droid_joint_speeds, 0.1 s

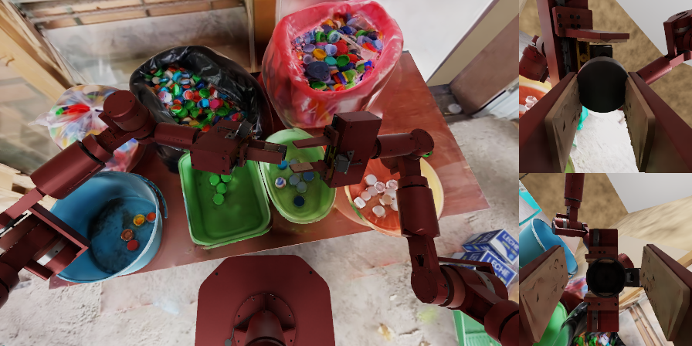R joints 136 -95 -81 -60 94 108 -145, 417 -67 255, -21 95 22, 57 -6 82, 42. L joints 27 83 -33 -69 -136 57 55, 427 -25 247, -26 -96 10, -78 27 57, 22. Base. Head 0 68. Camera 226 4 669, 36 1 -93, -1 -100 -1

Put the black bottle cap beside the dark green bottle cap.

[0.06, -0.07, -0.04, 0.08, -0.06, -0.07, -0.04, 0.44, 0.00, 0.00, 0.00, 0.00, 0.00, 0.00, 0.00, 0.88, 0.000, 0.000, 0.00, 0.00, 0.00]
